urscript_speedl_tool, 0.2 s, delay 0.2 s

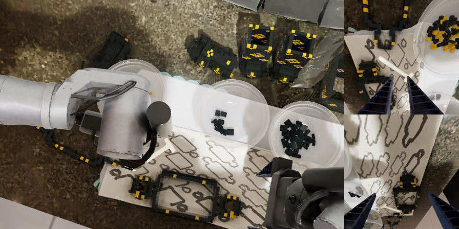R 171 880 19, -26 96 5, -21 0 -98, 103. L -57 895 137, 0 100 1, 29 -1 96, 29. Camera 964, 0 98 22, 100 0 0

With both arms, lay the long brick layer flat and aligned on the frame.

speedl(in_tool([0.000, 0.000, 0.000, 0.00, 0.00, 0.00]), a=5) # right
rq_move(0) # right
speedl(in_tool([0.134, 0.014, 0.004, 0.04, 0.01, 0.11]), a=5) # left
rq_move(181) # left
